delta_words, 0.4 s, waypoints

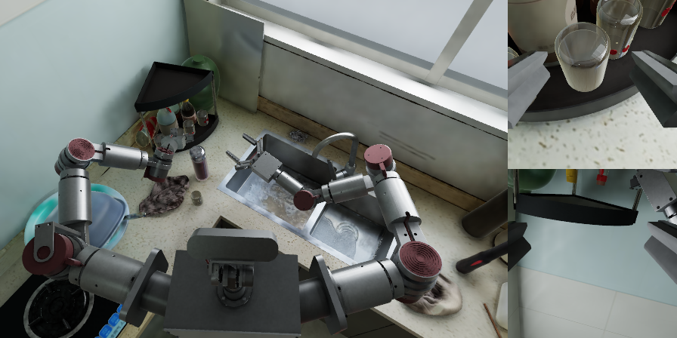R -53 946 722, -76 -5 65, -64 18 -75, 82. L -307 1099 874, -7 67 74, 100 -1 10, 61. Camera 1200, 2 84 54, 100 -2 0

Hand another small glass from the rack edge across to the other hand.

R tipaway 0 open 1 L left 1 down 32 away 21 tipaway 0 close 1
